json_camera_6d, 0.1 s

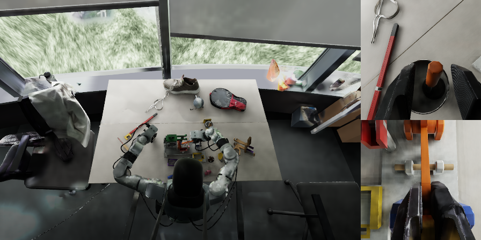R 84 137 1161, -62 39 68, -6 -89 46, 9. L -165 73 1144, 30 -30 90, 73 68 -2, 36. Camera 1154, 2 -46 -89
{"right": {"position": [0.084, 0.137, 1.161], "rotation": [-0.782, -0.244, -0.574, -0.058, -0.888, 0.457], "gripper": 0.009}, "left": {"position": [-0.165, 0.073, 1.144], "rotation": [0.610, -0.669, -0.425, 0.732, 0.681, -0.022], "gripper": 0.036}}

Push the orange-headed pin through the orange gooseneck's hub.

{"right": {"position": [0.084, 0.137, 1.160], "rotation": [-0.782, -0.244, -0.574, -0.058, -0.888, 0.457], "gripper": 0.000}, "left": {"position": [-0.165, 0.074, 1.144], "rotation": [0.610, -0.669, -0.424, 0.731, 0.682, -0.024], "gripper": 0.000}}
